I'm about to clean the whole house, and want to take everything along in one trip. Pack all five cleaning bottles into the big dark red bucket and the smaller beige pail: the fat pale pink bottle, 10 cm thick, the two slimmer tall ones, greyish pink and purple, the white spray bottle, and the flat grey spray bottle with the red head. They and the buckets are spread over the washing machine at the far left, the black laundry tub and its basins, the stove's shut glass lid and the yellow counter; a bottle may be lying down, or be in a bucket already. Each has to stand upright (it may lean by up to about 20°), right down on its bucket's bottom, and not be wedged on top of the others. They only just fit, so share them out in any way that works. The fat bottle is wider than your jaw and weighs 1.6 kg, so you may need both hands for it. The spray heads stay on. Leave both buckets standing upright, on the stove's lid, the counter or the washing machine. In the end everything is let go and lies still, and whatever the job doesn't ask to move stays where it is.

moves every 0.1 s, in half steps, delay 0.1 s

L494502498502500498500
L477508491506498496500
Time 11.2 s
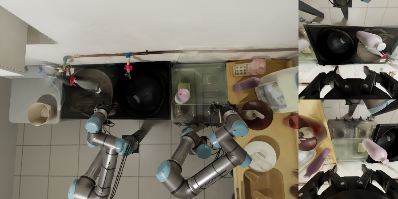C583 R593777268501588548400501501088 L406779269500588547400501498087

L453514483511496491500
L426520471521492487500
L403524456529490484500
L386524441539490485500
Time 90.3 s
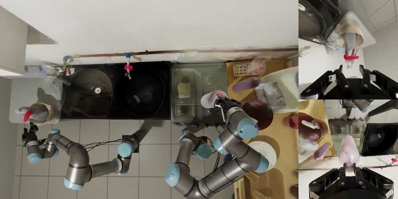C583 R587739273502588548400500504029 L230802225441541570425504434063

R817490497500584500490
R766492491500570500490
R810494458500580500490
R728496459500558500490
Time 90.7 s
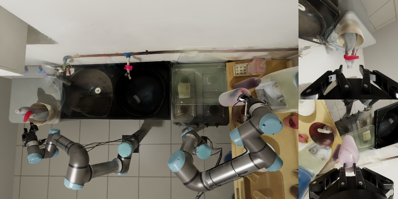C583 R619738275516588545406500534029 L230802225441541570425504434063

R764498427502568498490
R696500439500550498490
R732500407502562498490
R747502380502566498490
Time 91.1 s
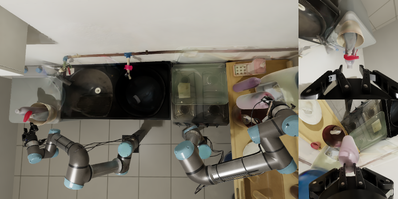C583 R649738268528587540418500557029 L230802225441541570425504434063

R700502397502554500490
R697504381502554500490
R669504385500548500490
R636504401500540500490
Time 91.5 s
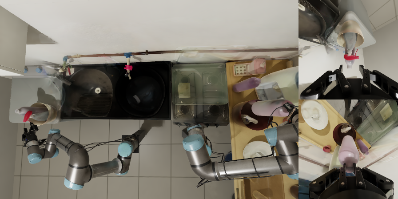C583 R675738256537587533434500575029 L230802225441541570425504434063

R595504428500528500490
R557502454500518500490
R530502476500510500490
R513502489
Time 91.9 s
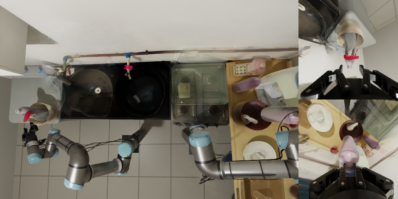C583 R688738246541587527445500584029 L230802225441541570425504434063

R506502494
R502500498
R502500498
hold
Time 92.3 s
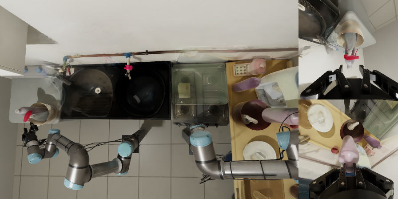C583 R689738245542587527447500585029 L230802225441541570425504434063

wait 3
R488504497
R477506491
R467510488
R459510485
R465510488
R473518492
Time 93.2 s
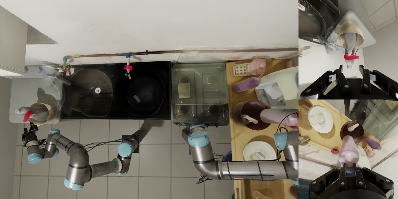C583 R686739244542587526447500585029 L230802225441541570425504434063

R482528495
R488538497
R492544497
R492548499
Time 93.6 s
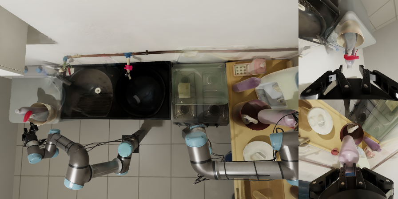C583 R684742243542587526447500585029 L230802225441541570425504434063

R494548498
R494550498
R494542498
R496542498
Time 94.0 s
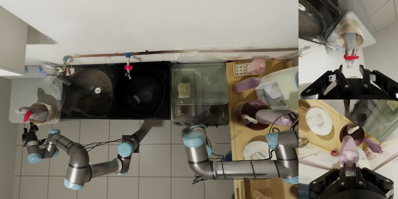C583 R683748242542587526447500585029 L230802225441541570425504434063

R496542500
R498546500
R498548500
R498550500
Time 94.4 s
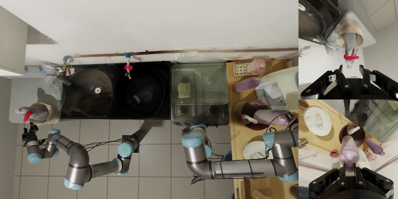C583 R683753242542587526447500585029 L230802225441541570425504434063

R498550500
R498550500
R498546500
R500546500
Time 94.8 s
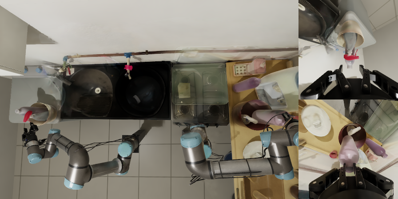C583 R683759242542587526447500585029 L230802225441541570425504434063

R500546500
R500548500
R498548500
R498550502
